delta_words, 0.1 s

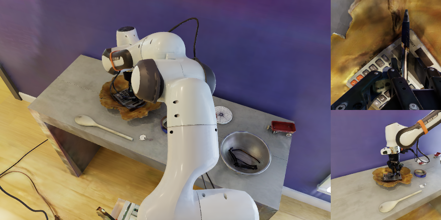R -152 937 841, 1 99 -15, -2 -15 -99, 32. Camera 988, 0 78 63, 100 1 0

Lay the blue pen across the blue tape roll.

R right 1 down 2 tipaway 0 close 1
